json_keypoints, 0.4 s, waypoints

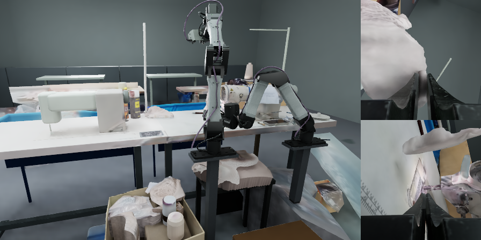R 299 107 83, 98 21 -7, 13 -30 95, 0. L 418 102 524, 93 -21 -31, 34 13 93, 9. Camera -827 626 438, 92 -25 -29, -26 -97 0
{"right": {"points": [181.6, 81.6, 91.4, 297.3, 109.8, 74.0, 299.9, 103.9, 92.9]}, "left": {"points": [306.4, 127.4, 560.7, 422.5, 103.6, 537.0, 412.7, 99.9, 510.2]}}

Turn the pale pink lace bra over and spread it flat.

{"right": {"points": [181.5, 81.6, 91.3, 297.3, 109.8, 73.9, 299.9, 103.9, 92.9]}, "left": {"points": [306.4, 127.4, 560.8, 421.0, 103.1, 533.1, 414.2, 100.5, 514.4]}}
